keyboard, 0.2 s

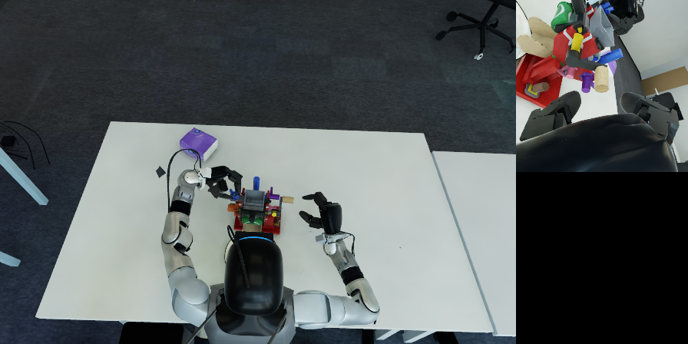R 170 875 471, -80 25 54, 6 -86 50, 45, tips -16 57 131, -17 111 128, -50 43 60. L -49 867 498, 66 34 -67, 71 1 70, 20, tips 6 68 123, 8 95 129, 45 40 55. Camera 1053, 2 83 56, 100 -3 0

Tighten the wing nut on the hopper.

R> x3 L> d1 s1 x20
